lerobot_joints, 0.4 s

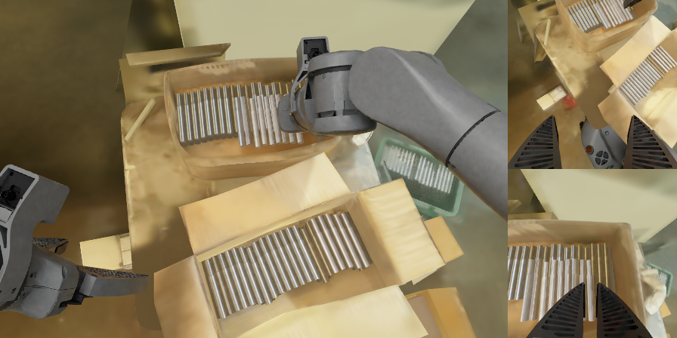R joints 31 -20 -104 -48 131 -41 -39, 708 -154 798, 37 -3 -93, -2 -100 3, 19. L joints -24 65 73 -110 -150 71 59, 450 160 936, 11 -24 -96, -46 -87 17, 119. Base. Camera 375 -14 1508, 31 -6 -95, -10 -99 3
{"right_j1.pos": 30.5, "right_j2.pos": -20.2, "right_j3.pos": -103.7, "right_j4.pos": -48.4, "right_j5.pos": 131.5, "right_j6.pos": -40.7, "right_j7.pos": -39.4, "right_grip.pos": 16, "left_j1.pos": -24.0, "left_j2.pos": 64.7, "left_j3.pos": 73.1, "left_j4.pos": -109.6, "left_j5.pos": -150.5, "left_j6.pos": 70.9, "left_j7.pos": 58.7, "left_grip.pos": 99, "forward.pos": 0.0, "left.pos": 0.0, "turn_left.pos": 0.0}

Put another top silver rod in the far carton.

{"right_j1.pos": 30.8, "right_j2.pos": -20.3, "right_j3.pos": -103.7, "right_j4.pos": -48.6, "right_j5.pos": 131.5, "right_j6.pos": -41.1, "right_j7.pos": -39.2, "right_grip.pos": 15, "left_j1.pos": -24.0, "left_j2.pos": 64.5, "left_j3.pos": 73.5, "left_j4.pos": -109.6, "left_j5.pos": -150.8, "left_j6.pos": 70.1, "left_j7.pos": 59.0, "left_grip.pos": 66, "forward.pos": -0.2, "left.pos": -0.1, "turn_left.pos": 0.0}
